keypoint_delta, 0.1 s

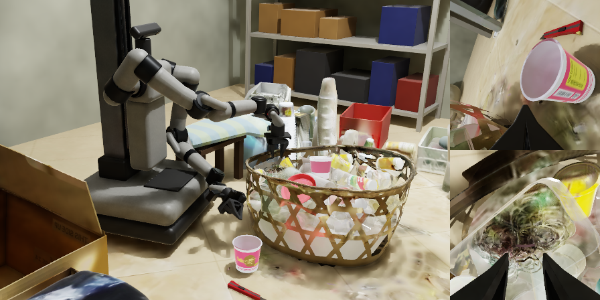R 214 716 1899, 1 100 1, 99 -1 14, 32. L 53 847 1605, 34 31 -89, -55 83 7, 0. Camera 996, 0 34 94, 100 0 0

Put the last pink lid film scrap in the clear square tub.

R487474473502499497493500496 L500500500500501500500501500
